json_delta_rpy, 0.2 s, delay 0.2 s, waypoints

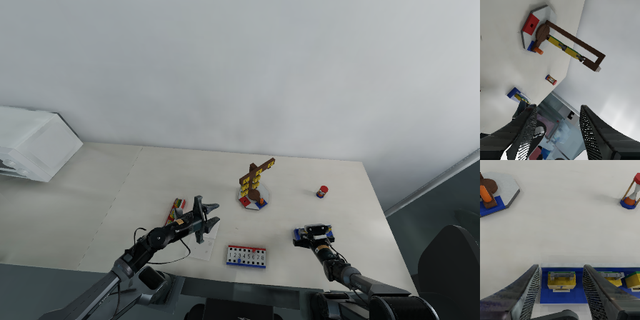R 258 -263 83, 77 15 -63, 20 -98 2, 47. L 222 121 259, 64 -61 -46, 63 8 77, 49. Camera -56 18 917, 63 4 -78, 10 -100 2

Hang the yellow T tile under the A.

{"right": {"position": {"x": -5.2, "y": -2.1, "z": -5.6}, "rotation": {"roll": -0.2, "pitch": 1.1, "yaw": 0.3}}, "left": {"position": {"x": -0.1, "y": 0.6, "z": -0.2}, "rotation": {"roll": 0.2, "pitch": -0.2, "yaw": 0.2}, "grip": 0.50}}
